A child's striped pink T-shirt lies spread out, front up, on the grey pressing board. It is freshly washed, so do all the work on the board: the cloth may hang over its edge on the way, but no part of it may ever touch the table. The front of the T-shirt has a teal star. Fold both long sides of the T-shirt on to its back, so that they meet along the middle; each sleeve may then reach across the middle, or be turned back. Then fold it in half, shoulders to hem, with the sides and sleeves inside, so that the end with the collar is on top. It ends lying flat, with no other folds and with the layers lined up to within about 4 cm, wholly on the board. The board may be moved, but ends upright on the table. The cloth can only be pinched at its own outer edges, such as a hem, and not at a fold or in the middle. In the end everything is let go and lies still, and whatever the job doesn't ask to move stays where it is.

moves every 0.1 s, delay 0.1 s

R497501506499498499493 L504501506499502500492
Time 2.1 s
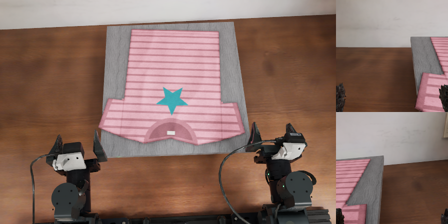C569 R568681310500506600600505500091 L438681306484507598599504515091

R493502511498495498493 L507502513497505501492
R487507521494490495489 L513506525493509502489
R482510527492486493492 L520509532490513503493
R481510525491486493500 L520507530491513503500
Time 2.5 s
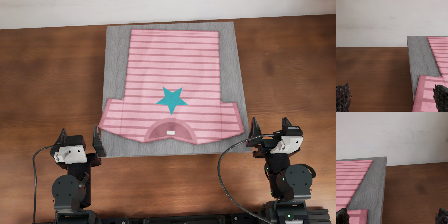C569 R566683316494510599600503505077 L440684312490514598599505510077

R478501526494484493493 L523496532494515504492
R477488531498483493493 L524487536497516504492
R478486533499483493500 L525487538496517504500
R477489533498483492492 L526490539496518504492
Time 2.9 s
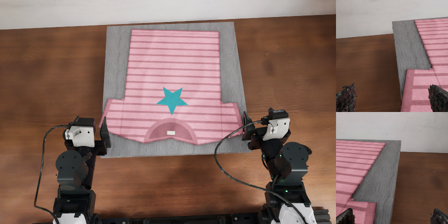C569 R561688323482522596598499518071 L445688321501525597600507498069

R477488534499482492492 L527489540496518503493
R477486534500483493500 L527487540498518503500
R476486535500482493492 L527487540498518503492
R476488536500482493492 L527491540497518503492
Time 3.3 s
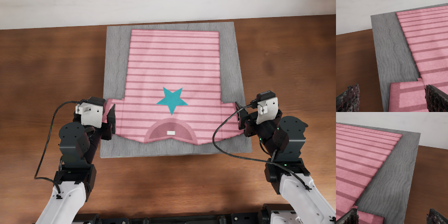C569 R556690333470532590594495534061 L452689332515535593598508482060

R477489535499482493500 L526491539497518503500
R475490534499481493493 L527491539496518503493
R473490535499480493493 L527492540496519503493
R473490534500481493500 L527490539497518503500
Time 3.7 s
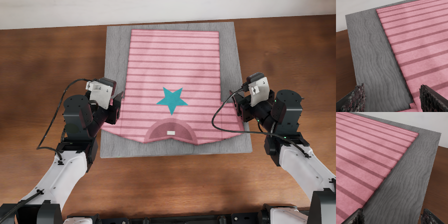C569 R551692345457543579586493550049 L460691345529546584593506464049

R474490534500481493492 L526491540497518503492
R473490535500480493492 L527492541497518503492
R474490535501481494500 L526492540498518502500
R474491536501481494493 L526493539498518502492
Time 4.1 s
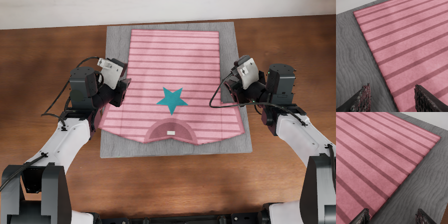C569 R545693356448552567576492564042 L466693357540555573586504449041

R473492536500480494493 L527493540497519502492
R474492535501481495500 L526492540498518502500
R474492536501481495495 L526493541499518501500
R474494536500481495495 L526495541498518501500
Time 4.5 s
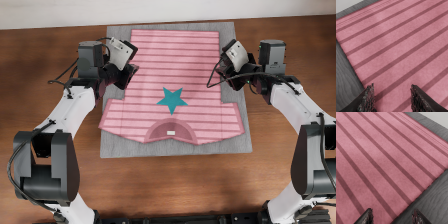C569 R539695366442561553564494577033 L473694369549563560577500437034

R476494533502482496500 L524496536499517501500
R478501530503484497500 L521502533501515500500
R480508528503486498500 L518508531501513500500
R484516524503490499500 L513516525502510500500
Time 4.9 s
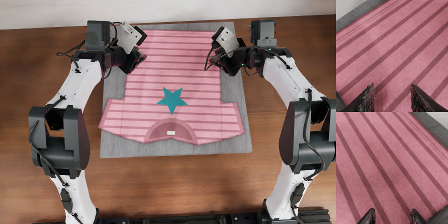C569 R535697376438566542552494585031 L478697379555567549569497427034

R488521518503493501500 L510522518503507499500
R491516512503495502500 L507517512503505499500
R493513510503497501500 L506511511503504499500
R495513504 L504511505501503499500
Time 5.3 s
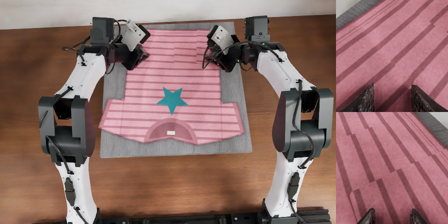C569 R533701380436564542548492587031 L479701383557566548565498424034

R496514500 L504510500
R495514491 L503511489
R494514483 L502511478
R494514474497499499500 L501511467
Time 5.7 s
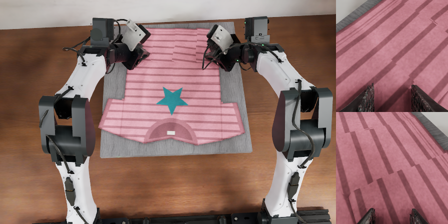C569 R533700380435562544548489587031 L479701383558564551565501424034

R493514467495499499500 L500511459496502500500
R492514465495499499500 L500510457496502500500
R491514465495499498500 L499510456496502500500
R492514467495499498500 L499510458496502500500
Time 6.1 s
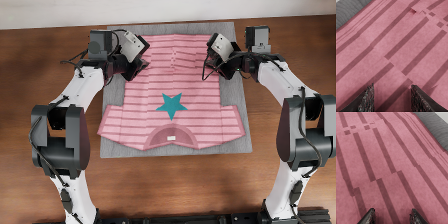C569 R532700372435562543547489587031 L479701373558564550565501424034

R493514469495500498500 L499510460497502499500
R495512475496501498500 L500508469497501499500
R497511480495501498500 L501507475497502499500
R498501487496501498500 L501498484497502499500
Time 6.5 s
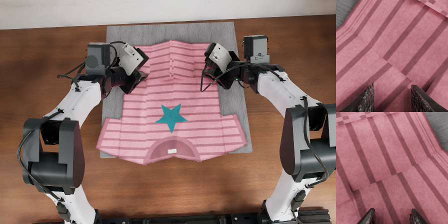C569 R530701364434562542546490588031 L478701362558564550565501424034

R498492491496501498500 L502488488497502499500
R499479497497499499500 L501475495498504499500
R499466506499497499500 L500462504500505499500
R501462523504490500500 L496460521504512499500
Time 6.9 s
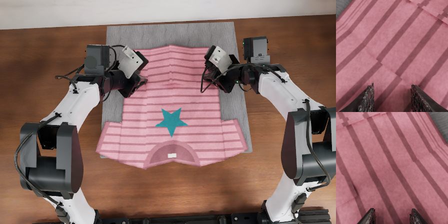C569 R530700360435567536546497589031 L478701358558569544564495423034

R504463538508484501500 L492461537508518498500
R504480544508480502500 L489478545508520497500
R504494540507480503500 L491495540507520497500
R500496533507483504500 L496498532507518497500
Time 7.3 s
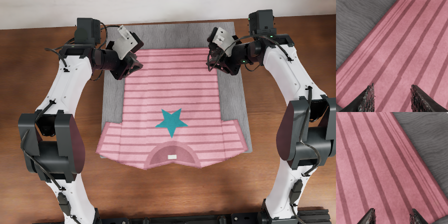C569 R533692371432569525533499594031 L475692369564569533552493415034

R496494528508487504500 L500494528509514497500
R494491525508491504500 L501492526509509497500
R494493522507494504500 L501493522507506497500
R495496518505495504500 L500497518504504497500
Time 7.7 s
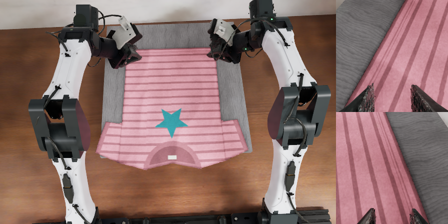C569 R533692379429567521524494597031 L475692376568567529543497410033

R496499515503496503500 L500499516503504497500
R496499512502497503500 L499499513503503498500
R496499511502498503500 L499499512503502498500
R496498511502498503500 L499498512503502497500
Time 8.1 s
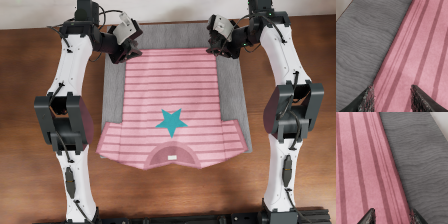C569 R532693382428567520522494597031 L475693380568567529541497409033

R495498512502498503500 L500499513502502497500
R495499511502498503500 L500501511502501497500
R495499507501498503500 L500501508502501498500
R496499504501498503500 L500499505502501498500
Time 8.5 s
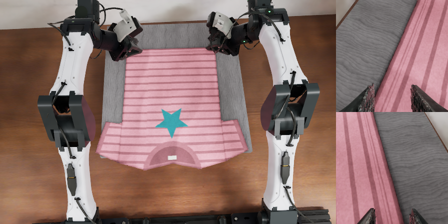C569 R532693385428567520522494597031 L475693382569567528541497409033

R496498504502498503500 L500498505502501498500
R496497503502498503500 L500498505502501498500
R496497503502499503500 L500498505502501498500
R496498502501499503500 L500499503
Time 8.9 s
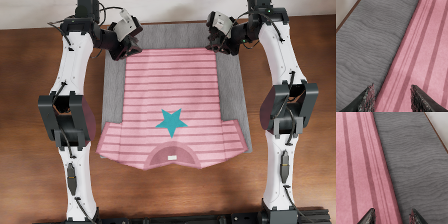C569 R532693385428566520521493598031 L475693383569566529541498409033

R497500501
hold
hold
hold
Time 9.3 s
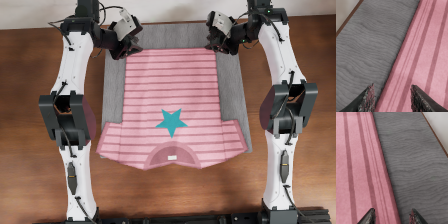C569 R531693385426564520520493598031 L475693383570565529540498408033

hold
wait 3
R501506502497502503500 L499508502501502497500
R502512504495504507500 L499515505502504494500
R502512502494504506500 L499514504502504495500
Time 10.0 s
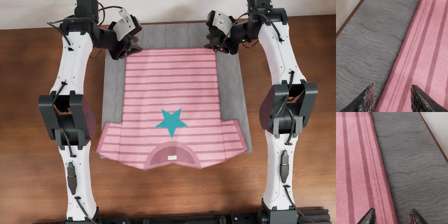C569 R531692387425563522521491597031 L475694383571564528539498408033

R504519497491504505500 L500514503502503496500
R504521496491503504500 L502508503503503497500
R503522496492503504500 L503508501502503497500
R503519496493503503500 L502512499500502498500
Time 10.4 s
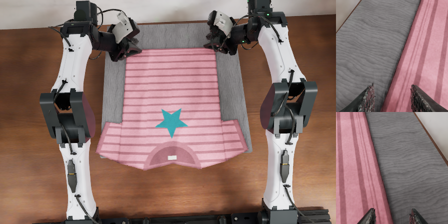C569 R531696388422559522523495597031 L475698385575560527536498407033

R503518495493502502500 L501513500
R503515495494502501500 L501513499
R503516496495502501500 L501515497
R504517495495502501500 L501517496
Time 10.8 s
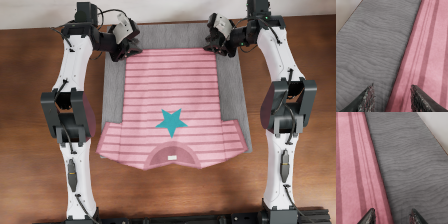C569 R531698388422559522524496597031 L475699386576559528535499406033

R504513495495502501500 L501514496
R504508495495502500500 L500510496
R504506496495501500500 L501510496
R504506496496501500500 L501510496
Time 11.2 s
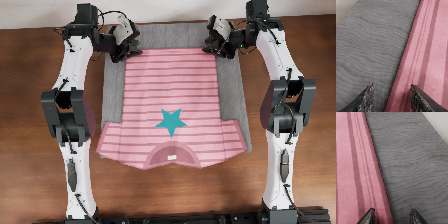C569 R531701388422558521524498597031 L475701385576559528535499406033

R504506497497501500500 L501509496
R503506497 L501507496
R502506496497501500491 L501507495499500501487
R502506496498501499491 L501506495498500502487
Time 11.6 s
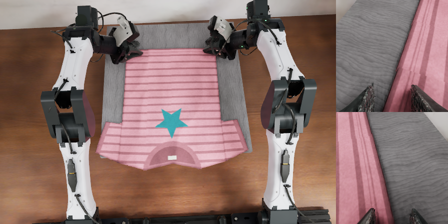C569 R531701387420557520524500597026 L475701385578556527534498406027

R502506497498501498489 L500506497498499503486
R503506497499502497492 L499506499499499504492
R502506497499502496480 L499507498499499504481
R502506498499502495484 L499508498498498504484
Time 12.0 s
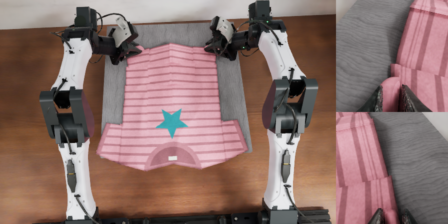C569 R532701387419555520525501597012 L475701384579555527534498406012

R500506498499501495489 L498507499498498504489
R501506498499501494489 L498506499498498504489
R500505498499501495489 L498506499498498504489
R500505498499501495490 L498506499498498504490
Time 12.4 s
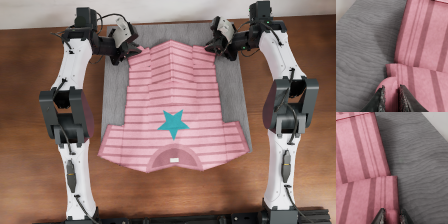C569 R532701387419555520525501597012 L475701384579555527534498406012

R500505498499501496490 L498506500498498504490
R501505499499501497490 L498506500498498504490
R502505500 L498506500498498504490
R503505500 L498506500498498504490
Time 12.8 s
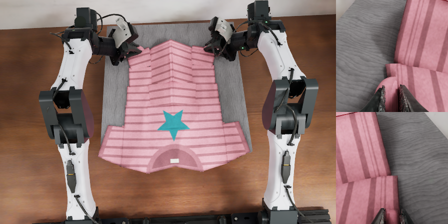C569 R531701386420557520525500597012 L475701384579556527534498406012

R503505500 L498506500498498504490
R503505500 L498506500498498504490
R503505501 L498506500498498504490
R503505501 L498506500498498504490
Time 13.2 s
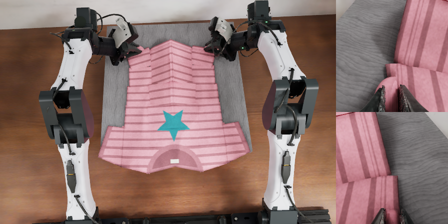C569 R531701386420557520525500597012 L475701384579556527534498406012

R503505501 L498506500498498504490
R503505501 L498506500498498504490
R503505501 L498506500498498504490
R503505501 L498506500499498504490
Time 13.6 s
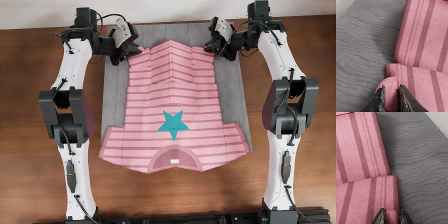C569 R531701386420557520525500597012 L475701384579556527534498406012

R503505501 L498506500498498504490
R503505501 L498506500498498504490
R503505501 L498506500498498504490
R503505501 L498506501499498504490
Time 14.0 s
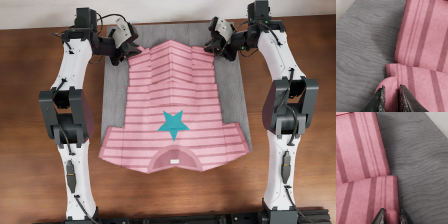C569 R531701386421557520525500597012 L475701384579556527534498406012

R503505501 L498506501498498504490
R502505501 L498506500498498504490
R503505501 L498506500498498504490
R503505501 L498506501498498504490
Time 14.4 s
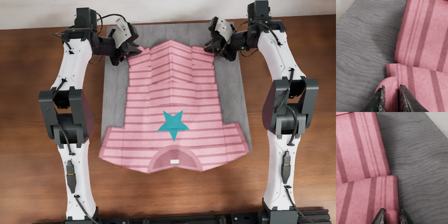C569 R531701386421557520525500597012 L475701384579556527534498406012

R503505501 L498506500498498504490
R503498501502499499490 L498498501501499504490
R505491501504498499490 L498491501504500504490
R507472502511496498490 L497472502510503504490
R509454505519493498490 L497453503517505505490
R509435509526493499490 L498432506524505504490
R507417513533492501490 L499414510530505503490
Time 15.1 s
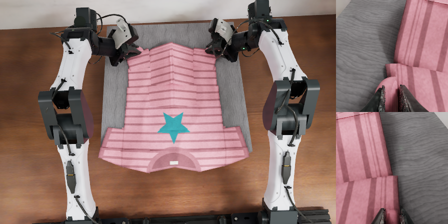C569 R533700384424562520522496598012 L474700383577558528531504405012

R504420511529493504490 L501419508526504501490
R502410512531494506490 L501415507527504500490
R501426509525495507490 L501435505521503499490
R501421508526495507490 L501429506523503499490
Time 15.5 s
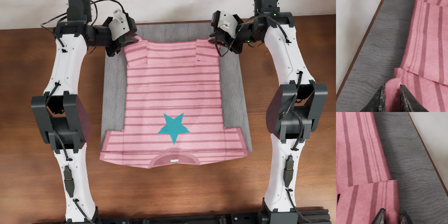C569 R534686388424558530518475595012 L474685387576553537529524407012

R501414507529495507490 L501418505526503499490
R501425504524495506490 L501426503522503498490
R502418501525494506490 L501416502525503498490
R501434499520494506490 L501429500521503498490
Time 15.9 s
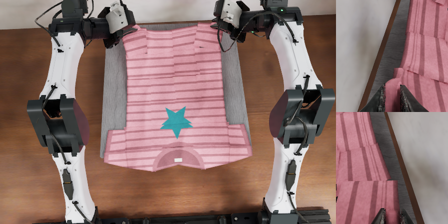C569 R534674391424553538517460590012 L474676389576548544528536411012

R502423501525495507490 L501418500524502498490
R501429499522495507490 L500426498521502498490
R501418495524496507490 L500415497524501497490
R501433493519496507490 L500427495519501497490
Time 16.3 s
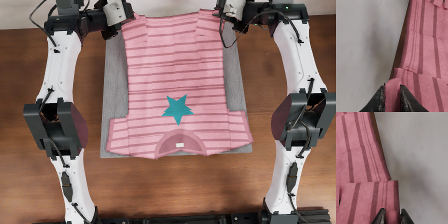C569 R534662394424544547517443581012 L474663392576540552528552419012

R501428492520497508490 L500420493520499496490
R501421492522499509490 L500413494523497495490
R501434491517499508490 L500427492518498496490
R501428488518500508490 L500426490517496495490
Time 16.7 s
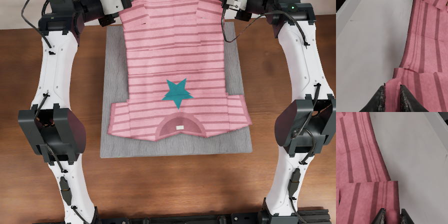C569 R534647396424532557521429568012 L474647394575527560531566432012

R501422490521501508490 L500422492520495495490
R500418492523502509490 L501418494521493494490
R500418491523503510490 L502416493521492492490
R499426493520505513490 L501422496520489489490
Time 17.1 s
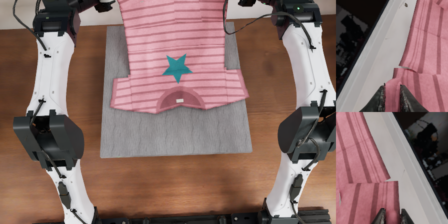C569 R535629398427512567530417547012 L472630397571510570538578450012

R497435495517507515490 L503431497517488487490
R496443498514508516490 L503439500515486484490
R497446499513508517490 L502442502514485483490
R499445500514509517490 L500441502514485482490
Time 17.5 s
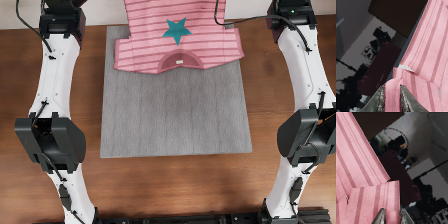C569 R534615401436489576546415527012 L473616400561488579553580471012

R500449503513510517490 L498441503515484481490
R500453506513510517490 L497443506516484481490
R500453509515510517490 L496446509516484481490
R501457505514509515490 L495454506515485483490
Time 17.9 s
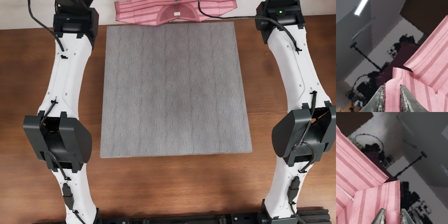C569 R533604404448472580560420511012 L474603403547469583566574490012

R502461500514508513490 L494459500514487485490
R504471480512504506490 L494469480511492492490
R504480464510500500490 L496477462509497498490
R503487463506497496490 L497483462506500501490
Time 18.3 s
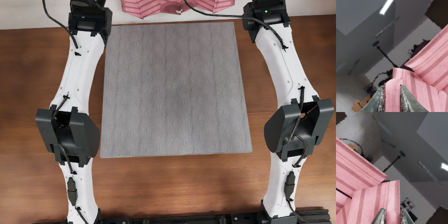C569 R533603405460461583568427498012 L474603404533459585574567504012

R502480454509495493490 L499475453507503504490
R502476445511493491490 L501473445509505507490
R500481440511491488490 L503478440508507510490
R498478451511491490490 L502475452508506509490
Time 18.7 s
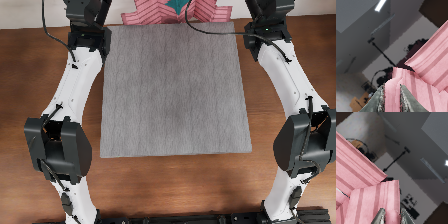C569 R533608396458463583566424500012 L474607395536461585572570502012

R499483454510491489490 L500480454508506510490
R499491453509491488490 L501488453507507511490
R499497448509490486490 L502494448507508512490
R499488456510490488490 L502484457508507510490
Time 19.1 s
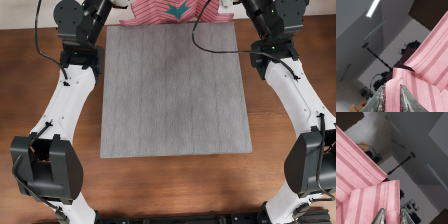C569 R534612385452467581560420503012 L474611384543465583565576498012

R498488456510490487490 L503485457508507511490
R498494454509489486490 L503490454507508512490
R498500449509488485490 L503496450506509514490
R497501448509487483490 L504497449507510516490
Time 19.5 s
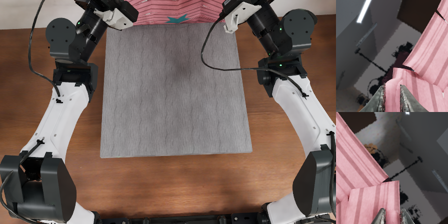C569 R535617375445473579552415506012 L474617374551471581557582494012

R496502448509487482490 L505499449507511517490
R496502451509486482490 L505502454506511517490
R496505452509486482490 L505505455505511517490
R496508453509486482490 L505507455505511518490
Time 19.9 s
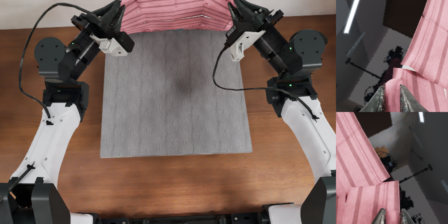C569 R536624363436481575539408510012 L473624362561480577543590488012

R495508454508486482490 L505505456506511517490
R495509455509486484490 L506505457507510516490
R495510455510486485490 L506508458507510515490
R496514456508487486490 L505511459507509514490
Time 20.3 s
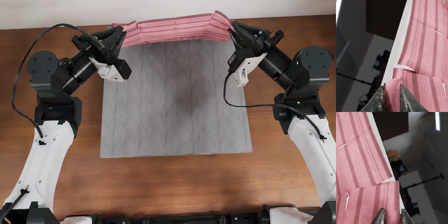C569 R536634351429493570523404515012 L474634349570494571526595482012

R496516458508488488490 L504513461507508512490
R496515460509488489490 L505515463508507511490
R495517461508489490490 L505517464507507509490
R496508470507490493490 L503507473506506507490
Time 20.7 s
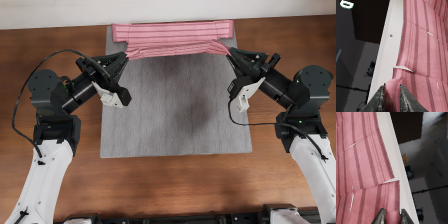C569 R536645341425502566513402517012 L474645339574502567515597481012

R496508470507490493490 L503508474506505506490
R497512469507490493490 L503511472506505507490
R496518465506490493490 L503518468505505507490
R496509472507490495490 L502508476506505505490
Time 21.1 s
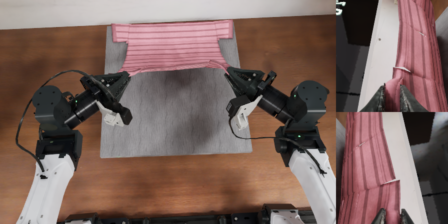C569 R536653335424507564507402519012 L475653332576506565509598480012

R496508472507490495490 L503508476506505505490
R496512470507490495490 L503513474505504505490
R496518466506490494490 L504519470505504506490
R496510473506491496490 L503510478505504505490
